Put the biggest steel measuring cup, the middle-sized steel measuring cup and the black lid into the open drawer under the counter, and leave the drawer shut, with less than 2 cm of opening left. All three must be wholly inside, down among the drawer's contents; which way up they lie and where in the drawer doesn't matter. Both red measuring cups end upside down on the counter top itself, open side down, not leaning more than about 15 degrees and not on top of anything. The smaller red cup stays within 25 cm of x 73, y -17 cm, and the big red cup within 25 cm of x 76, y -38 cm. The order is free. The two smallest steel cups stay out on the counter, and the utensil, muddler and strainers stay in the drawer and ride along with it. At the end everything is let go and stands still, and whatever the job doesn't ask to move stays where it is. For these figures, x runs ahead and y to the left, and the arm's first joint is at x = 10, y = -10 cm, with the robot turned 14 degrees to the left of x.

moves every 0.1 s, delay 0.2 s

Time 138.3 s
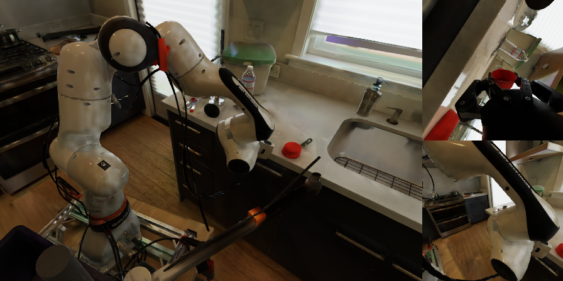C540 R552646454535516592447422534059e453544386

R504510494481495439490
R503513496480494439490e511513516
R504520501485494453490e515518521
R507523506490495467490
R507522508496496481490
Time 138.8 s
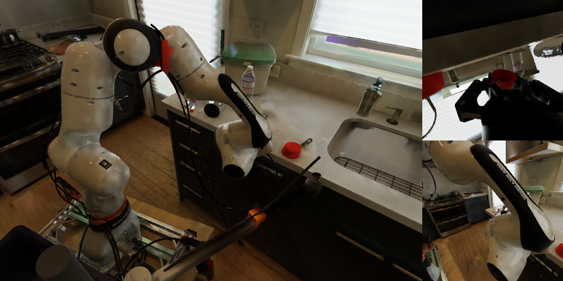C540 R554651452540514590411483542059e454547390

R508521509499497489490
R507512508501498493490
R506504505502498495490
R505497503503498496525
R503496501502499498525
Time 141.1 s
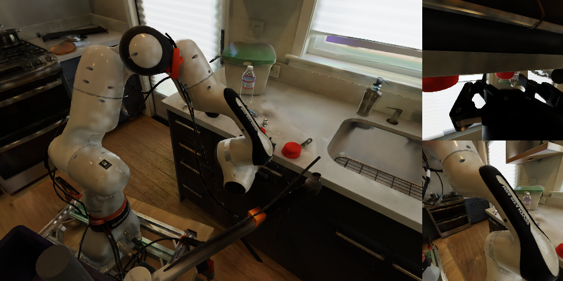C540 R553656440540513591408501540084e457549392

R482445498
R483466502501500503500
R484483501501500503500
R486494498500500504500
R488500497500500504500
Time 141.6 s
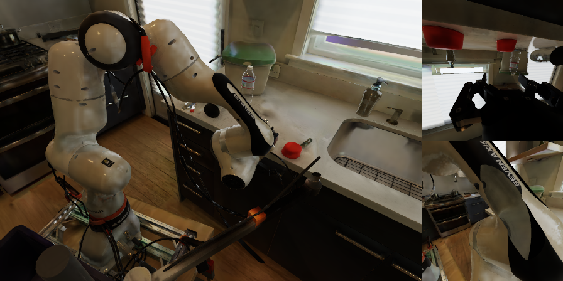C540 R551637437540509591408503540084e449540380

R489501497499500503500
R490500498500500503500
R491499498500500503500
R491499498
R491499498
R491499498
R491499498
R492498499
R494497499
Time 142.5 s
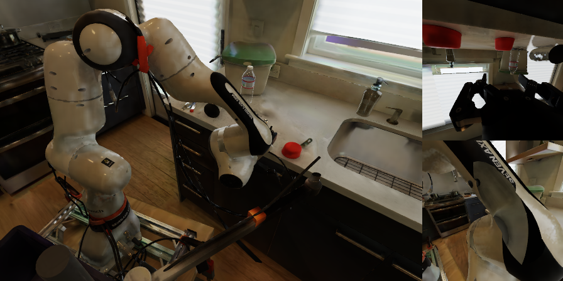C540 R550638437540510591408501540084e447539378

R497497499
R498498499
hold
hold
hold
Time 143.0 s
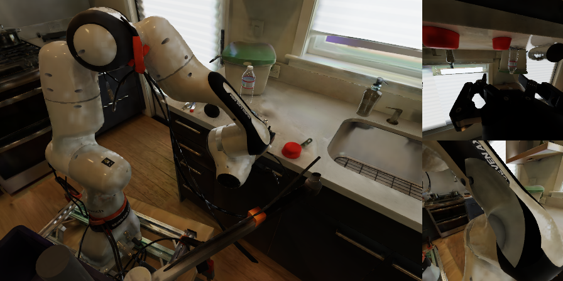C540 R548637437540510591408500540084e446538376

hold
hold
hold
hold
hold
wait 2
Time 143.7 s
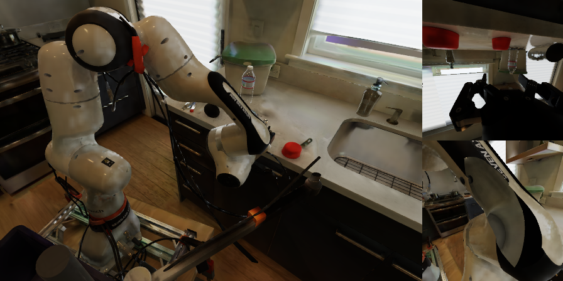C540 R548637437540510591408500540084e446538376

hold
hold
hold
hold
hold
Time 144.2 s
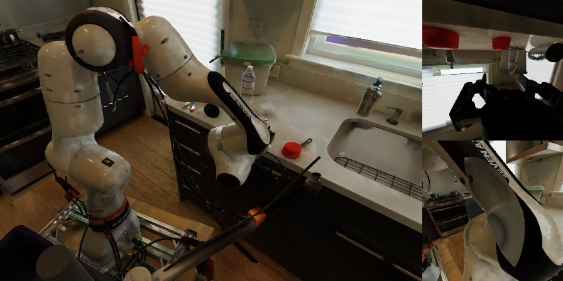C540 R548637437540510591408500540084e446538376

done
